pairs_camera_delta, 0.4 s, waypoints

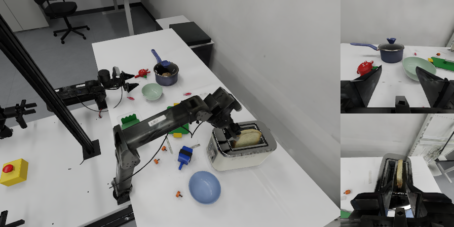R 254 62 654, 76 37 54, 22 62 -75, 30. L -223 -210 1077, 91 -21 34, 39 68 -61, 88. Camera 798, 0 -63 -78

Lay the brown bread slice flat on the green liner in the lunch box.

R: position x=+39 y=+21 z=+26 rotation rx=-6.2 ry=+0.3 rz=+8.0
